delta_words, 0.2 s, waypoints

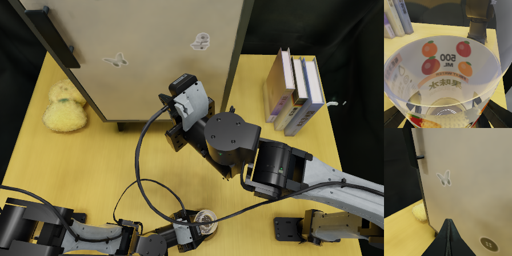R -54 414 243, -67 15 73, 73 0 68, 0. L 35 766 37, 90 29 32, 32 2 -95, 59. Camera 855, 0 91 41, 100 0 0

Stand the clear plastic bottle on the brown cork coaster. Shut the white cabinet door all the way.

R left 1 down 2 away 1 tipaway 0 L left 4 down 4 away 1 tipaway 0 close 1
